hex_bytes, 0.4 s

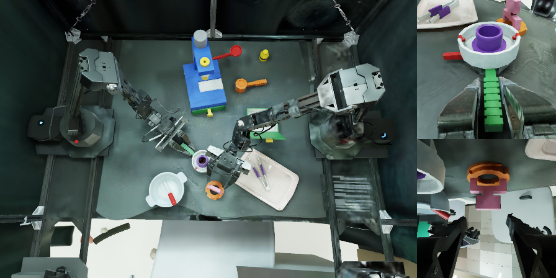R 38 904 104, -37 55 -75, 90 1 -44, 54. L -58 964 226, 75 24 -61, -63 1 -78, 16. Camera 983, 1 96 27, 100 -1 0

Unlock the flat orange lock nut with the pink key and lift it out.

4F751684BB3E7516E4276800800800800800800FFF
